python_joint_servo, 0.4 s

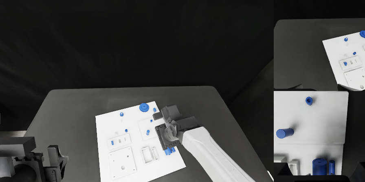R joints 11 122 98 -56 -1 -3, 403 -169 46, 19 5 -98, 25 -97 0, 42. L joints -1 72 72 -40 0 1, 341 243 228, 76 -2 -65, -3 -100 0, 74. Camera 269 -7 642, 63 -4 -77, -6 -100 1
right.servo_j([0.199, 2.123, 1.717, -0.972, -0.013, -0.053])
right.gripper.move(0.042)
left.servo_j([-0.021, 1.259, 1.254, -0.704, 0.004, 0.013])
left.gripper.move(0.074)

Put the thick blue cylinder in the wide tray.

right.servo_j([0.203, 2.148, 1.707, -0.970, -0.009, -0.042])
